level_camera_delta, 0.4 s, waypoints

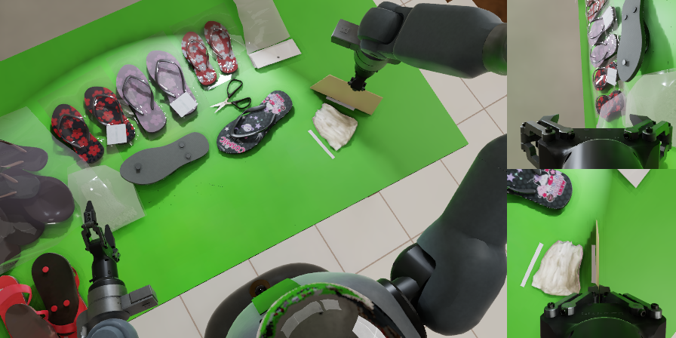R 252 1087 506, 2 100 6, 44 -6 89, 2. L -337 1021 182, -28 36 89, 10 93 -34, 102. Camera 1200, 0 96 27, 100 0 0

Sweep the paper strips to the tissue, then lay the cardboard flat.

R504477497498500500498 L500500500500500500501
